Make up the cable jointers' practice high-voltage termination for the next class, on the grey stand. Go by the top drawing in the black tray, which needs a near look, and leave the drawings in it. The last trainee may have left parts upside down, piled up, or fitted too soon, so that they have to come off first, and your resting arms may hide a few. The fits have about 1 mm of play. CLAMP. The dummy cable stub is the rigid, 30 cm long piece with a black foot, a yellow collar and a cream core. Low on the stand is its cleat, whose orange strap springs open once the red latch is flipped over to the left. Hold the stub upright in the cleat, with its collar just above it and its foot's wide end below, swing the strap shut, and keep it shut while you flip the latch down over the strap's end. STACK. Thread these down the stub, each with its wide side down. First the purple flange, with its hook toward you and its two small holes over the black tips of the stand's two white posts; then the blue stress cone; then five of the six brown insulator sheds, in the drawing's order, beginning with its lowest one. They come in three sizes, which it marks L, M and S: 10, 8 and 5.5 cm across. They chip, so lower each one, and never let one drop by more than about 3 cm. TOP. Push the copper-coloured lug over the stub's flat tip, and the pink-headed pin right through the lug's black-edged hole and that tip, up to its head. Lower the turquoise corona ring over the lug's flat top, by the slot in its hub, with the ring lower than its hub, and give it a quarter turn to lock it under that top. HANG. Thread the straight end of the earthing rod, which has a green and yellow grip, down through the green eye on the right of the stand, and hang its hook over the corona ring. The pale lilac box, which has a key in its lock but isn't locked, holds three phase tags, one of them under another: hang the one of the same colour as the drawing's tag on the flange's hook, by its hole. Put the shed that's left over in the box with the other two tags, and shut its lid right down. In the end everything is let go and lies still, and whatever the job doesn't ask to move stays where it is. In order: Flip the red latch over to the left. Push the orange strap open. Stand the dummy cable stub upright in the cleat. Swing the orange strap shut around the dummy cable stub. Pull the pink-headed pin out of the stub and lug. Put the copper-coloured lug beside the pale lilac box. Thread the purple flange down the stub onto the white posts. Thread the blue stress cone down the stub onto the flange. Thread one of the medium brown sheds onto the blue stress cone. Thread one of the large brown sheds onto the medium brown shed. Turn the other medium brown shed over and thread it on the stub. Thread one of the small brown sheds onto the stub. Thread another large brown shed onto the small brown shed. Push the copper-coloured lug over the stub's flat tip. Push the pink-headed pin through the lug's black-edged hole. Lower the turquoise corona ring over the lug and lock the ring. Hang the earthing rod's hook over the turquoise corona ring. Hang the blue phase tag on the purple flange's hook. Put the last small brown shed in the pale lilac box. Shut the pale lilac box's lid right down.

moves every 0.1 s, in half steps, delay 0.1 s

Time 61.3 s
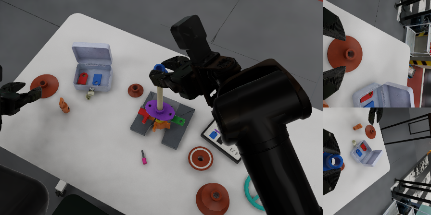C563 R499660362449564558575500566028e552632250 L394727389519564574597501475051e325627315

hold
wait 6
R500512500
R500524500
R501534497497500497490
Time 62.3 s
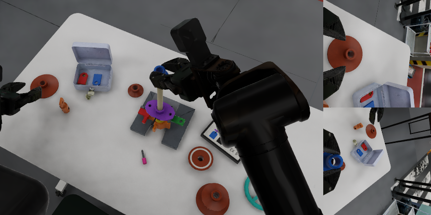C563 R500662362450564558575499566028e552633250 L394727389519564574597501475051e325627315

R501536497
R499554498
R499578498
R499592496
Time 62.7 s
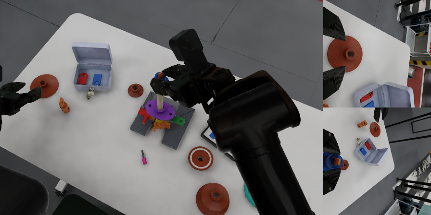C563 R500671362451565558575498566028e552637248 L394727389519564574597501475051e325627315

R501592496
R502592495
R502592495
R501580496
